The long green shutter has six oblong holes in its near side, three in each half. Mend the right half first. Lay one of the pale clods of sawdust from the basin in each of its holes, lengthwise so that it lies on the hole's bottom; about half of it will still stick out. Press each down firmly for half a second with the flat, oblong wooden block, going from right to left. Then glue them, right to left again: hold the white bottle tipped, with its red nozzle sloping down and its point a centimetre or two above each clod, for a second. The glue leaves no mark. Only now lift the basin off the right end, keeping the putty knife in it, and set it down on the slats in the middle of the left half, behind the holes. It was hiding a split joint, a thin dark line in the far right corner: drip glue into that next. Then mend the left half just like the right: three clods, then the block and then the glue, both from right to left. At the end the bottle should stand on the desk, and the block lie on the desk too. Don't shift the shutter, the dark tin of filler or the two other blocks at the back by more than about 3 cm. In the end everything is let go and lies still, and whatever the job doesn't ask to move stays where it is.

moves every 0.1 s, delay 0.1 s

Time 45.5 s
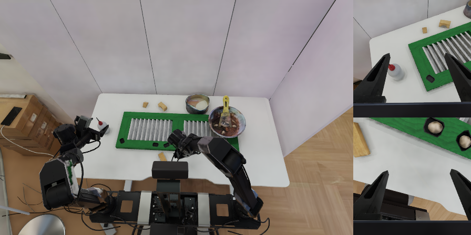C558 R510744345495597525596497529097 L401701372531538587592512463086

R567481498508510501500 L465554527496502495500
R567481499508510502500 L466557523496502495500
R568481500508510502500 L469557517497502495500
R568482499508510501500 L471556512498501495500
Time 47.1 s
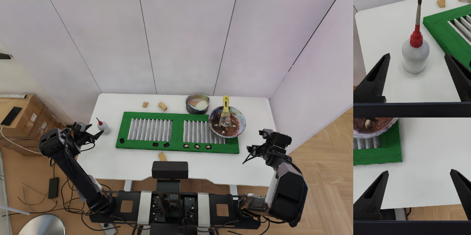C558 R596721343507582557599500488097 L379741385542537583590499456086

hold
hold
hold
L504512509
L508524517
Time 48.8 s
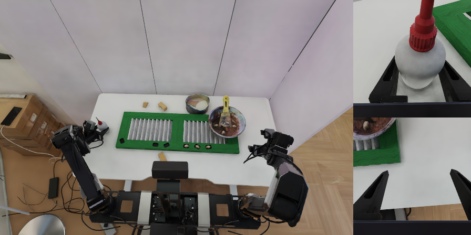C558 R597721343508582557599500487097 L384755396541537583590500456055

hold
hold
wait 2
L503486499500501501490
L506471499500501502490
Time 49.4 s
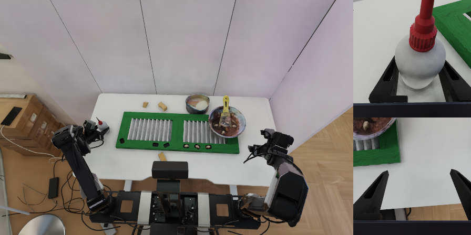C558 R597721343508582557599500487097 L384755396541538583590499456055

L527468499503504514490
L547473497506507525490
L568483493505511528490
L571487492506512530490
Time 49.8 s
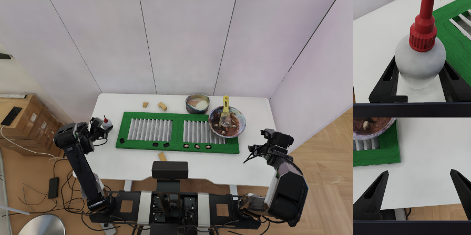C558 R597721343508582557599500487097 L396747395535545582585521452055

L572488492507513530490
L572488492508513530490
L573487493509513530490
L573487493510513529490
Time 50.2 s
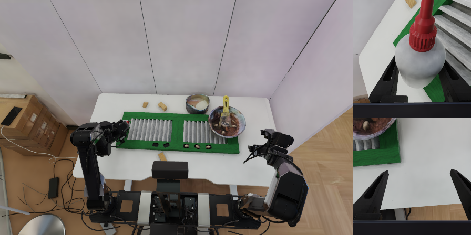C558 R597721343508582557599500487097 L422744392525551582559559445055

L574486492511513528490
L573487492511512527490
L574487493510512527490
L574487494511512526490
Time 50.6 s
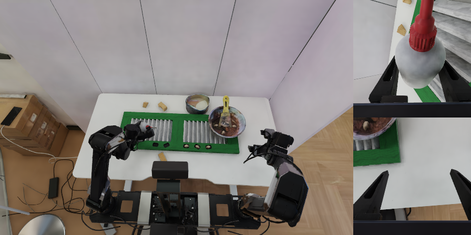C558 R597721343508582557599500487097 L448741388515549586520583448055

L575487493512511525490
L573489493511510525490
L574491492511509524490
L573490493511508523490
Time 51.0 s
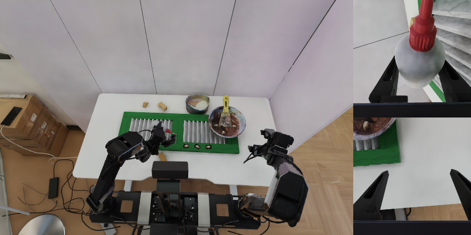C558 R597721343508582557599500487097 L475737385509540591479590462055

L573490492511507523490
L572489492512506522490
L570490493511506520490
L567491493510505519490
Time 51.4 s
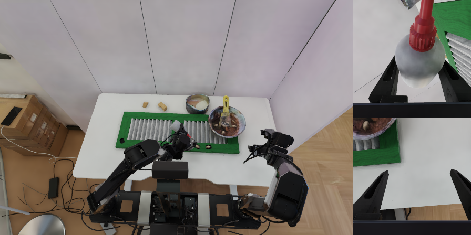C558 R597721343508582557599500487097 L502734382506528596446581479055

L554495494509503514490
L543500495507502509490
L522509498503500505490
L508514501
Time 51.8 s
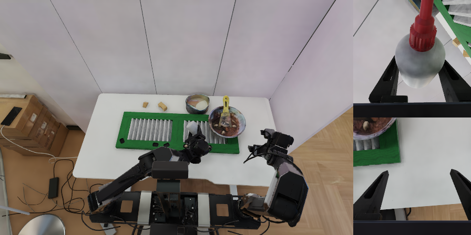C558 R597721343508582557599500487097 L522733379505518598430571491055

L500508502
L499501502
L499495503
L499495503
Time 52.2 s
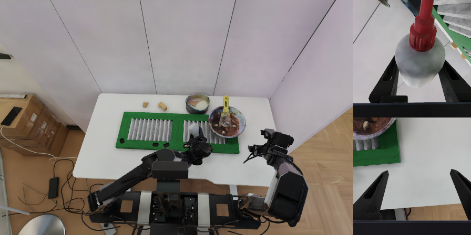C558 R597721343508582557599500487097 L523737379505519598429570490055

L499495502
L499496501
L500497501
L500498501
hold
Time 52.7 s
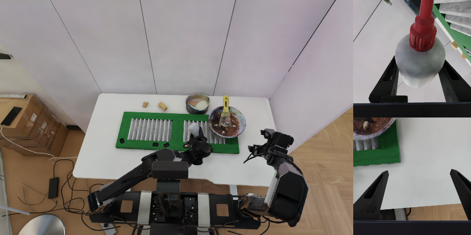C558 R597721343508582557599500487097 L523736379505518598430570491055

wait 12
L489501503496501504490
L478501507492502508490
L471500510491502509490
L471501510491502509490
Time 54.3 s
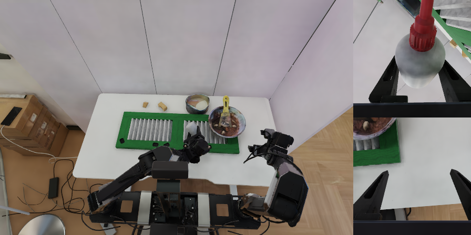C558 R597721343508582557599500487097 L518736381506525597425565488055

L478502506492502507490
L484501504494501505490
L492501501497501503490
L498501500
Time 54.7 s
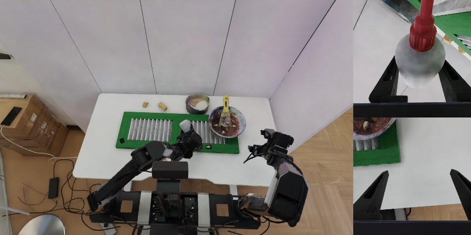C558 R597721343508582557599500487097 L510736383504534594419557483055

L500502499
L501503499
L501503499
L500503499
L500503499
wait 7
L492500504498505503490
L485501508497510506490
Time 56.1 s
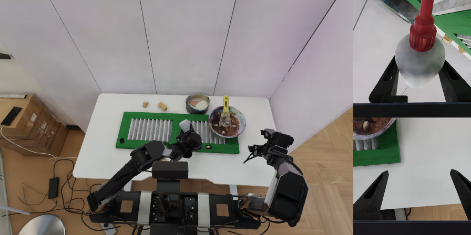C558 R597721343508582557599500487097 L510737383507535593418555485055

L476498512497510506490
L475496513496510505490
L481496509497507504490
L486495507499504503490
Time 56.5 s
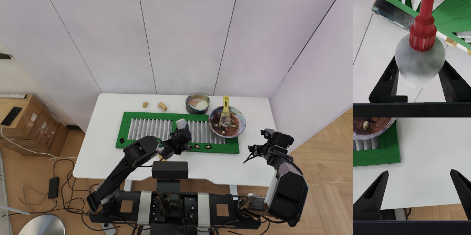C558 R597721343508582557599500487097 L503739387518542589411546496055

L494497503
L497497502
L498497502
L499497502
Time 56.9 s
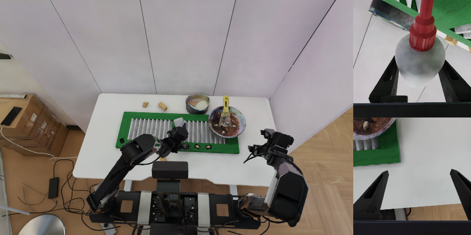C558 R597721343508582557599500487097 L501738388520543588410544498055

L499496502
L499497501
L500498501
hold
hold
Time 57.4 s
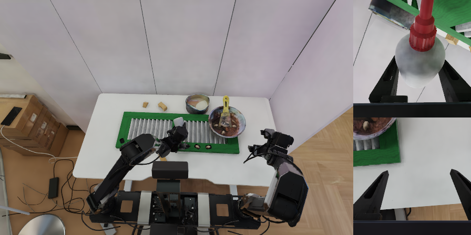C558 R597721343508582557599500487097 L501737388520543588410544498055

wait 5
L499492497496500498490
L499483494493500495490
L500486486484498488490
L502496478475496482490
L500506472469497481490
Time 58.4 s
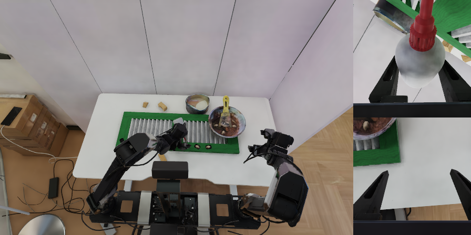C558 R597721343508582557599500487097 L501735383524556579417554487055

L499508470467497480490
L497507471466496480490
L497508471466495480490
L497509472466495479490
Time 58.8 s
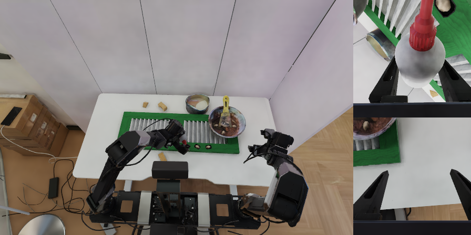C558 R597721343508582557599500487097 L502739370542578546436561454055

L497510470466496479490
L495512470465496480490
L496512470465496480490
L496514470465496480490
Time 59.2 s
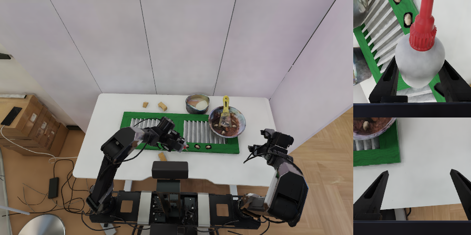C558 R597721343508582557599500487097 L502742358566575508457546423055

L496516469465496480490
L496517470466496482490
L496516472468497483490
L496522479478498488490
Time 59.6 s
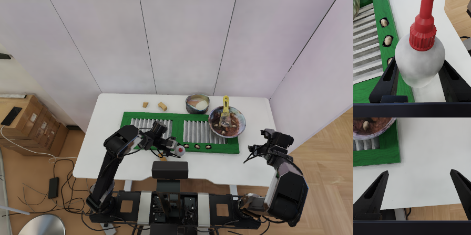C558 R597721343508582557599500487097 L502745346585549481471513405055

L496529486487499494490
L497527491493500498490
L498523494
L499512497
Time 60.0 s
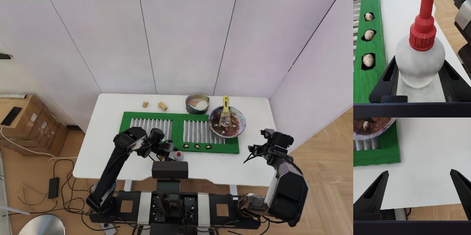C558 R597721343508582557599500487097 L501753342589538475473501404055

L499505497
L499502497
L499502497
L499502498
L499501498
L499501498
L500501498
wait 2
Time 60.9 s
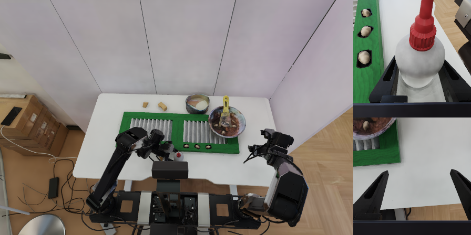C558 R597721343508582557599500487097 L501755342589537475473500404055

R498507511497504508460 L500500499500500500532
R495513522494508516460 L500500500500500500532
R492522536490511525460 L500500500500500500526
R490526545488514530471 L500500500500500500507
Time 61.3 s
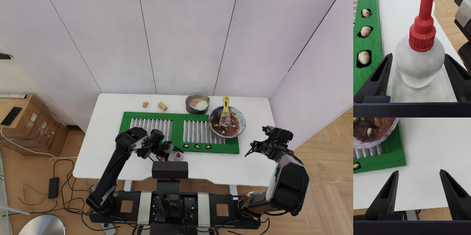C558 R596724348499585553596515477059 L501755342589537475473500404081

R491529548487514531484 L491490502
R490528546487513530495 L481479505
R492523538490511524500 L467465513500496502500
R494519532492509519500 L457459518500492503500
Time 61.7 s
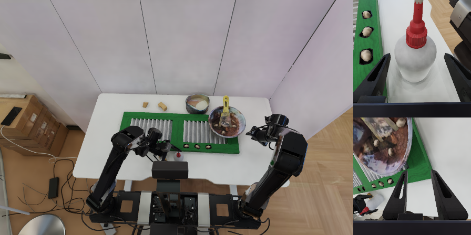C558 R593734366471586542575548454037 L496751342589538474472499404085

R495513522494506514500 L448462522499483507512
R497509517497504509500 L443470523498476511512
R498504508498502505500 L439476519496471513507
R499501503 L437479517496469513500
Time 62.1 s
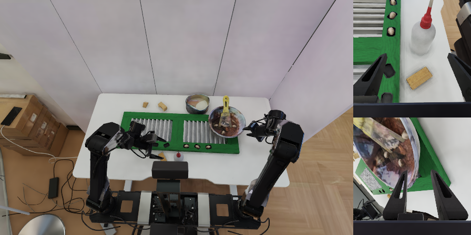C558 R591738374459582540561557444037 L479739349588546490492495400096

L436480512496469512500
L435481509496469512500
L435482505496468511500
L434482503496467510500
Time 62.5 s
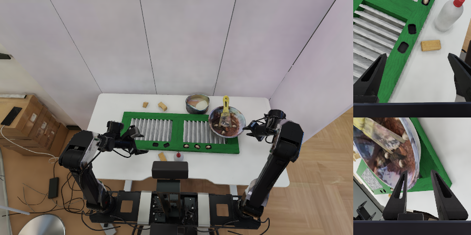C558 R591739374458582539560557444037 L454732355575562523536490407096

L434482498495467510500
L434482495495467510500
L437483493496468509500
L440484491497468508500
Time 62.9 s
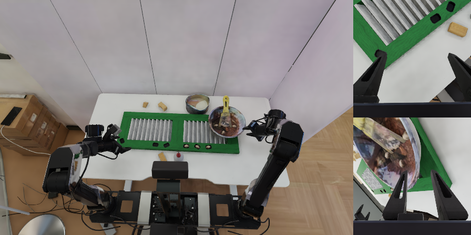C558 R591739374458582539560557444037 L425726354544576547579492439096

L450487490498472506500
L459488490498477505500
L471492492498484504500
L479494495499489503500
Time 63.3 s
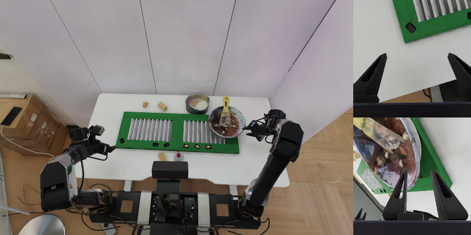C558 R591739375458582539560557444037 L407722351519581555596497471096

L489497497500494502500
L495498499
L498498500
hold
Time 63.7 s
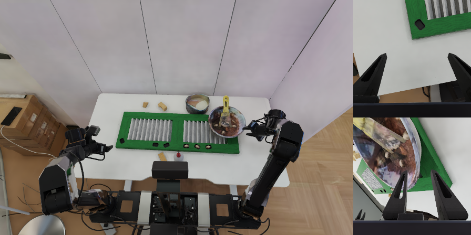C558 R591739375458582539560557444037 L403721350514582556597499477096

hold
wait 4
R496508504
R491517508
R488522510
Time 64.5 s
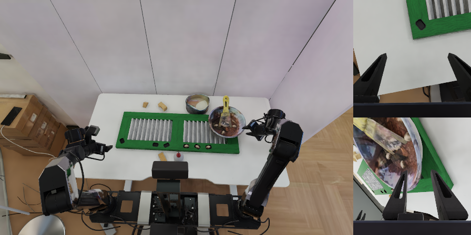C558 R591739375458582540560558444037 L403721350513582556598500478096

R488525508
R492519506
R494514504
R498507502500500499485
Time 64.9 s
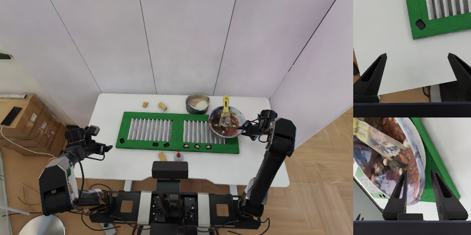C558 R586747379458582540560558444037 L403721350513582556598500478096

R500503500500500499485
R500501499500500500486
R501501500500500500492
R501501500500500500491
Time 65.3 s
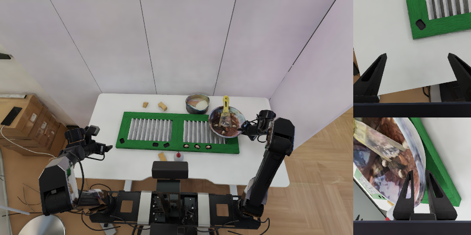C558 R586748380458582539560558444019 L403721350513582556598500478096

R501501500500500500494
R501501500500500500493
R500500500500500500495
R500500500500500500490
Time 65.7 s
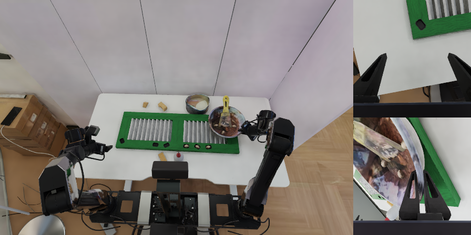C558 R586748380458582539560557444011 L403721350513582556598500478096

R500500500500500500490
R499499501501500500491
R499499500500500500491
R500499501500500500491
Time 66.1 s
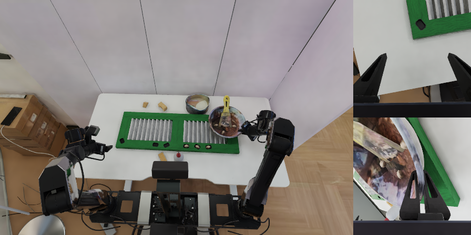C558 R586748379459582539560557444010 L403721350513582556598500478096

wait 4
R496485500
R493471500
R472469502
R456472507505499499491
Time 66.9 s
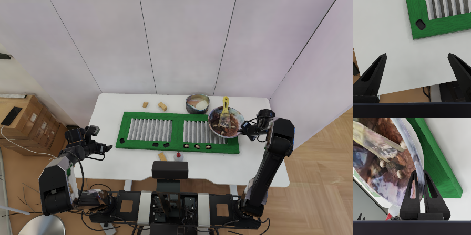C558 R583745378458583536559555440010 L403721350513582556598500478096

R442480505504497500491
R440486502503498500491
R440488503503498499491
R439488504504498499491
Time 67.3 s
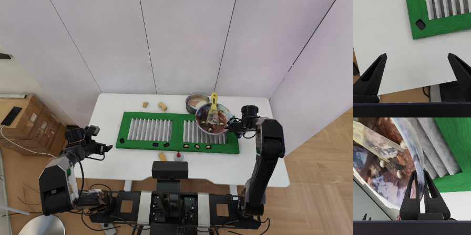C558 R562740379459583536559555440010 L403721350513582556598500478096

R439488505504498500491
R439489504504498500491
R439489505504498500491
R438490507505497501491
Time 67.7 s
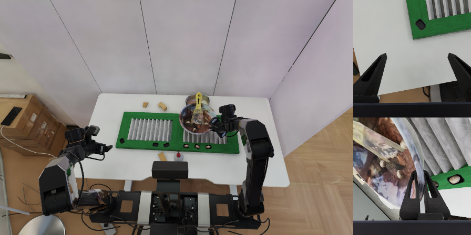C558 R539738379460584536559554440010 L403721350513582556598500478096

R437492507505498501491
R437493507504499501491
R437493506504498501491
R437494506504498501491
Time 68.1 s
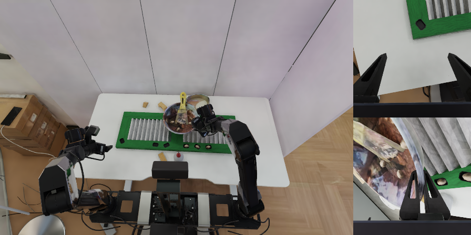C558 R516739380460584536560554441010 L403721350513582556598500478096

R437495506504499501491
R437495506504499501491
R437496506504499502491
R436496507504499502491
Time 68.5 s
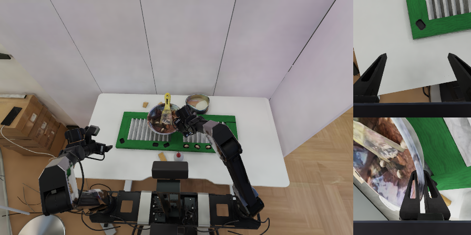C558 R496740381461585536561553441010 L403721350513582556598500478096

R438497507504499502491
R439497506504499502491
R457504506504499503491
R473511506504500503491
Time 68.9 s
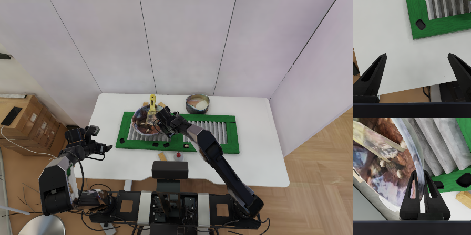C558 R471744382460585536562553442010 L403721350513582556598500478096

R489510506503501502491
R496505508504501502491
R500502505503501501491
R501500504
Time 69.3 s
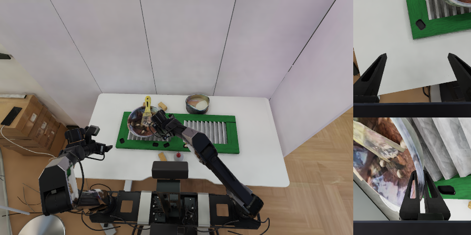C558 R466748382458583537561556444010 L403721350513582556598500478096

R501499504
R501499504
R501500504
R502500504
R501499503
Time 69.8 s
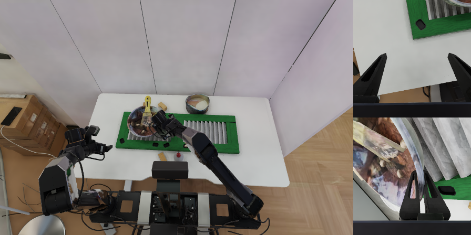C558 R466748382458582538561557444010 L403721350513582556598500478096

R501499503
R501499502
R501499502
R501500502
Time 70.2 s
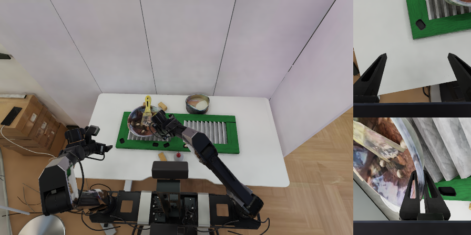C558 R466748383458582538561557444010 L403721350513582556598500478096

hold
hold
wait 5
R500499500500500500527
R500499500500500500527
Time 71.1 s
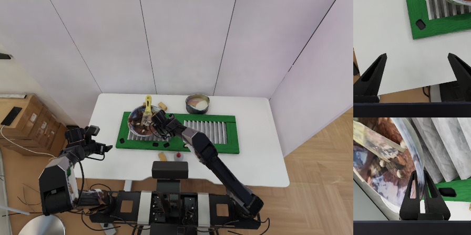C558 R466748383458582539560557444013 L403721350513582556598500478096

R500501497499499500520
R499502495
R505490491
R511478486
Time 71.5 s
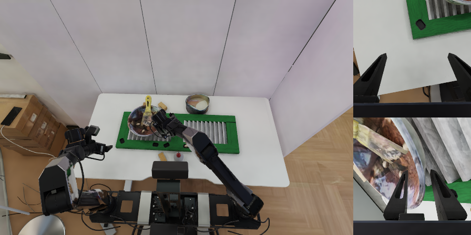C558 R466748384458582540559558444036 L403721350513582556598500478096

R516457481504497497540
R518445477508495494540
R519442471513491491536
R519445466517488488518
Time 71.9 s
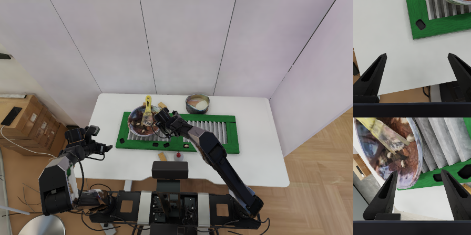C558 R474732377462581544566557452073 L403721350513582556598500478096

R523454459520486484507
R525459454523484482500
R529480448525482480500
R531499446527480479500
